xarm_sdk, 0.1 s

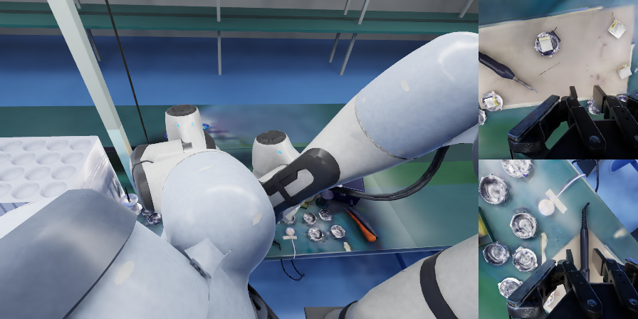R 307 -113 65, -5 -9 -99, -78 63 -1, 34. L 370 119 103, 0 0 -100, 3 100 0, 30. Camera -87 10 742, 71 -4 -70, -2 -100 4
right.set_servo_cartesian([306.6, -113.3, 65.5, -179.2, -5.8, -128.9])
right.set_gripper_position(330)
left.set_servo_cartesian([369.8, 119.2, 103.2, -179.9, 0.1, 178.1])
left.set_gripper_position(286)

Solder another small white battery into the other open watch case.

right.set_servo_cartesian([304.6, -131.8, 99.4, -180.2, -5.4, -128.4])
left.set_servo_cartesian([369.8, 119.2, 103.3, -179.9, 0.1, 178.1])
left.set_gripper_position(292)
